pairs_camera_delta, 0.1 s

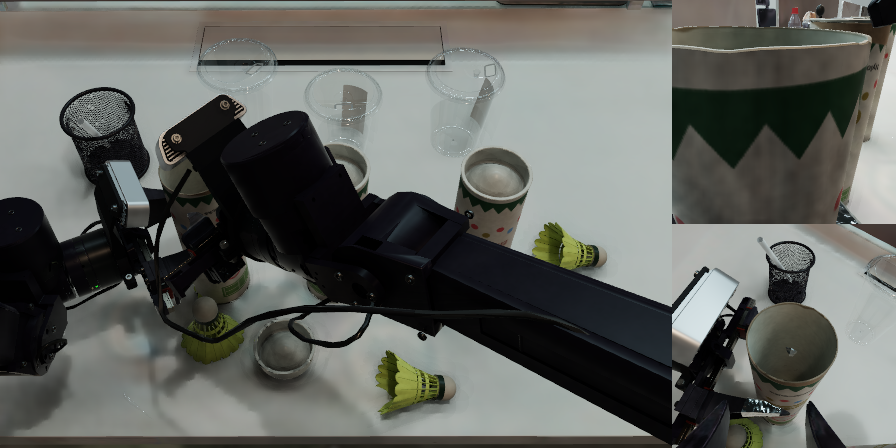R -106 -17 624, -56 -17 81, 71 -60 37, 41. L -133 -5 730, 88 -35 30, 46 72 -52, 65. Camera 702, -1 -59 -81

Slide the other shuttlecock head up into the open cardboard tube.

R: position x=+0 y=+55 z=+29 rotation rx=-0.1 ry=-2.0 rz=-1.2 grip=+1 | L: rotation rx=+0.0 ry=+0.1 rz=+0.0 grip=-41
